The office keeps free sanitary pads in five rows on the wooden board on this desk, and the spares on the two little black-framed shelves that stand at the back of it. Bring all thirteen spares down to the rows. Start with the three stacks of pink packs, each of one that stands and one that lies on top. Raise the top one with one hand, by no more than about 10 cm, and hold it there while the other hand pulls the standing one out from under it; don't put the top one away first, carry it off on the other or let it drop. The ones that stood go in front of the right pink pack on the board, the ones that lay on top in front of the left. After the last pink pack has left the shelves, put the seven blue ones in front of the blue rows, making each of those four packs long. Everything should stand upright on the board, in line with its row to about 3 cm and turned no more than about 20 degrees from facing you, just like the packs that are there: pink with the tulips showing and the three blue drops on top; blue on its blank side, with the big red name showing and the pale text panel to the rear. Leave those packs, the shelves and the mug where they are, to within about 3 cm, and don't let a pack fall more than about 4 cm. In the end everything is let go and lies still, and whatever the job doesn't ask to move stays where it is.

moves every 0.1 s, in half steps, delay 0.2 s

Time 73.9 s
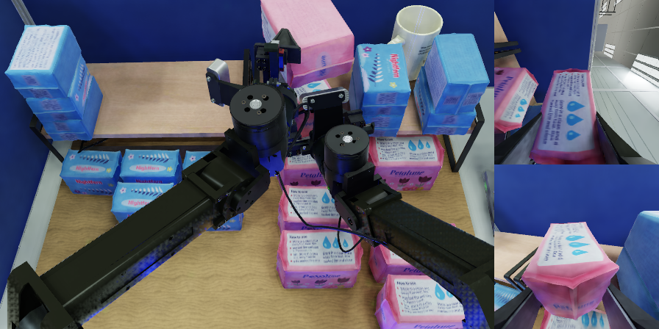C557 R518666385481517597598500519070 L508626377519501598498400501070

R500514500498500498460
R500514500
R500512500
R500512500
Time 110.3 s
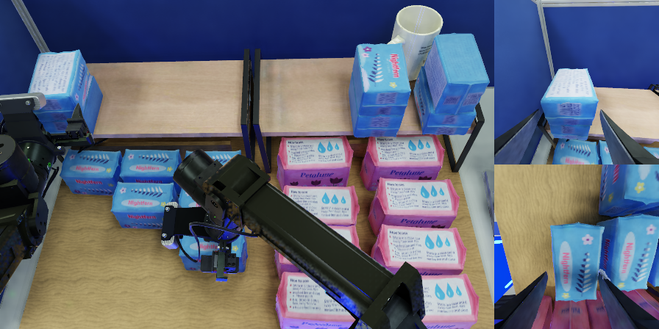C557 R475699332480597513505488599072 L407655380496512599600497505089

R506438506507486514500 L497508526
R495438518514472529500 L497504518
R484438529520462543500 L497504512
R464430544531450556500 L496504506500498502460
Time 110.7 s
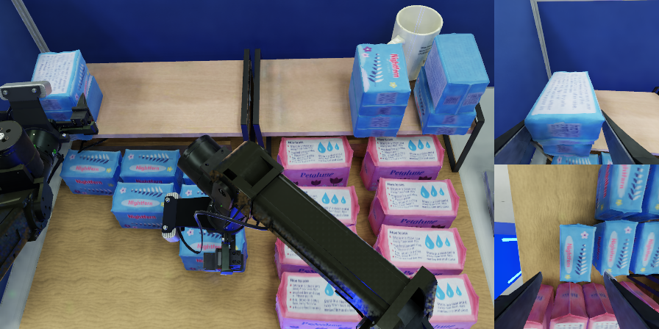C557 R476688331473595512499487599088 L407656387497512599600497504089

R455424551538442564500 L496506502498498502460
R452426545544440568500 L496506502498498502460
R454428539546442569500 L496506502498498502460
R456430533548446569500 L496486494498498502460
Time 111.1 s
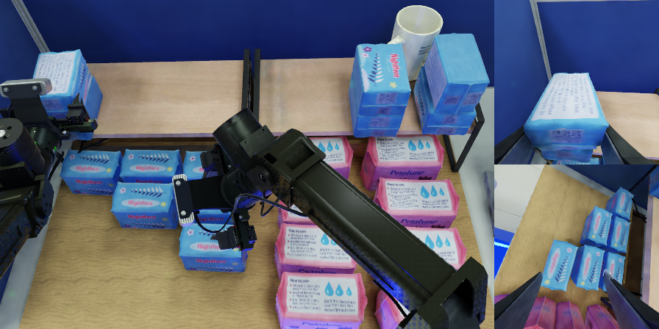C557 R471678338438578512478468592088 L407656388496512599600498504073

R457432526548450569500 L497464486500498500460
R467440520541460560500 L500464466
R475452513535468548500 L499468450
R486476507520482527500 L506484434500504500490
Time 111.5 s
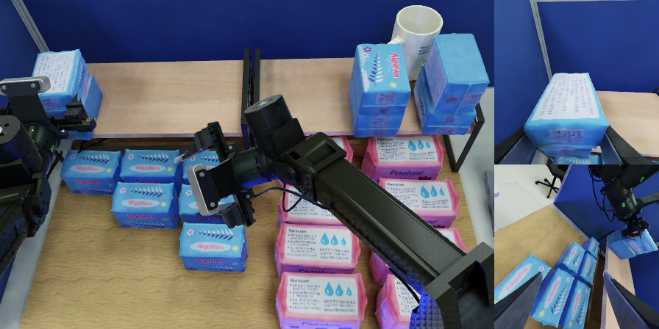C557 R465668344409542503473435571088 L407653387496513599600498504072

R496488502511492511500 L514494423496508498490
R500492500504498504500 L551490419487530491490
R500496502 L580484419481548485490
R500496502 L601518418468562474490
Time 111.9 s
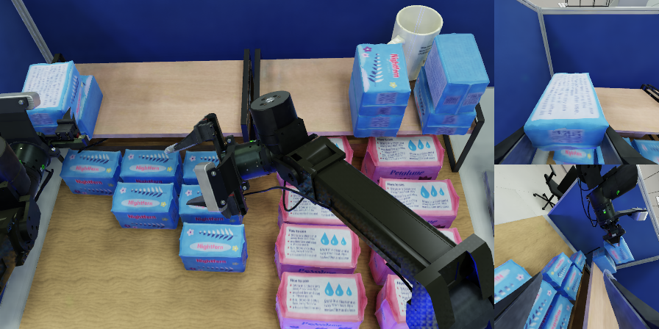C557 R462664345404527497477424561088 L409650374500515599600497501072

R500496502 L605556418454566467490
L595588412442562459490
L585598407437558454490
L567580416445544457490
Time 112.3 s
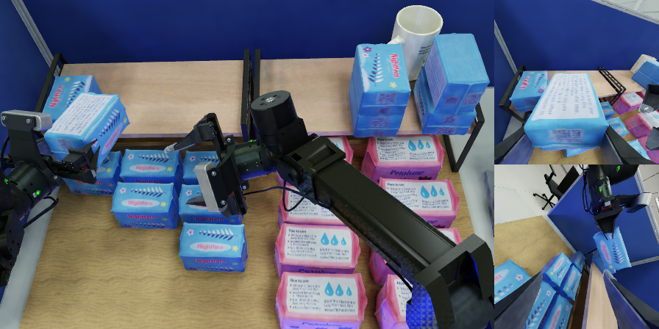C557 R462664345404527497477424561088 L424652361533528590594482471072

L556566425454534463490
L531532454477520479490
L515512479491510490490
L506500494500506496490
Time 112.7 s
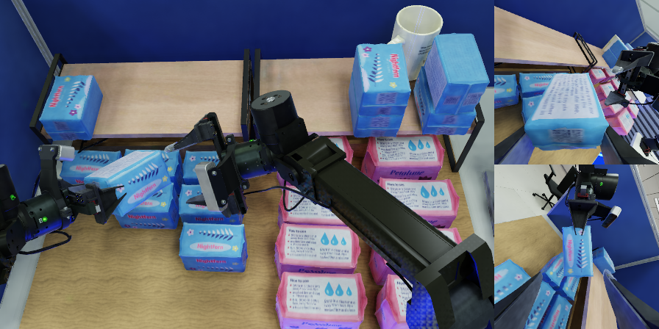C557 R462664345404526497477424560088 L437668347565543563574446460072

L506500494500504496490
L506498494500504496490
L506498494500504496490
L506498496
